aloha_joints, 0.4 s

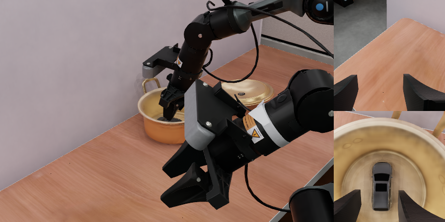R joints 16 116 -84 -2 43 6, 444 -25 57, 31 7 -95, 23 -97 0, 43. L joints 37 31 -28 1 41 -2, 155 292 201, 59 52 -62, 66 -75 0, 55. Camera -174 643 615, 59 -61 -53, -73 -68 -2
[0.644, 0.543, -0.492, 0.023, 0.716, -0.036, 0.55, 0.277, 2.033, -1.460, -0.035, 0.745, 0.104, 0.43]

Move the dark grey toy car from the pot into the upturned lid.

[0.644, 0.543, -0.492, 0.023, 0.716, -0.036, 0.55, 0.273, 2.124, -1.531, -0.024, 0.772, 0.092, 0.44]
